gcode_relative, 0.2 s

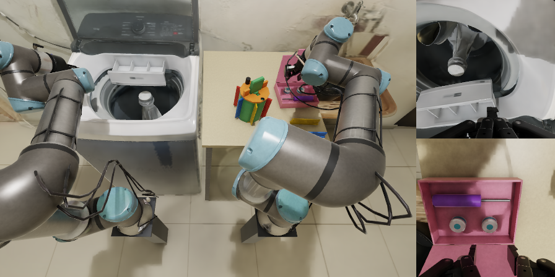R 519 -378 976, 37 3 -93, -6 100 1, 48. L 489 498 1018, 64 -18 -74, 28 96 0, 0. Camera -184 3 1611, 52 -1 -85, 0 -100 2

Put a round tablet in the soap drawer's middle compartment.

T1 G91 G1 X-0.1 Y0.0 Z-7.1 A0.0 B0.0 C0.0 S47.9
